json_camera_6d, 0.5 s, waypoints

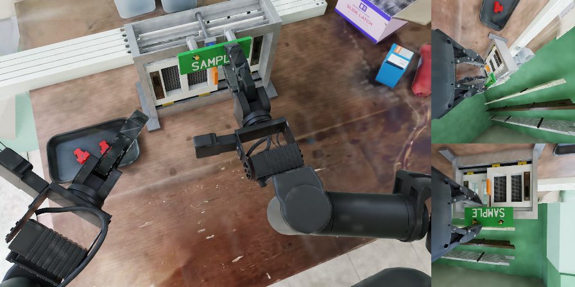R 28 -180 696, -29 -85 43, 0 -45 -89, 58. L -140 -34 605, 33 -71 63, 46 -46 -76, 47. Camera 783, 0 -45 -89
{"right": {"position": [0.028, -0.180, 0.696], "rotation": [-0.956, 0.262, -0.133, 0.001, -0.449, -0.894], "gripper": 0.058}, "left": {"position": [-0.140, -0.034, 0.605], "rotation": [-0.824, -0.538, -0.177, 0.462, -0.458, -0.760], "gripper": 0.047}}

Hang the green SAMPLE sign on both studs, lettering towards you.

{"right": {"position": [0.037, -0.156, 0.683], "rotation": [-0.955, 0.265, -0.134, 0.003, -0.443, -0.897], "gripper": 0.078}, "left": {"position": [-0.140, -0.033, 0.605], "rotation": [-0.824, -0.538, -0.177, 0.462, -0.458, -0.759], "gripper": 0.048}}
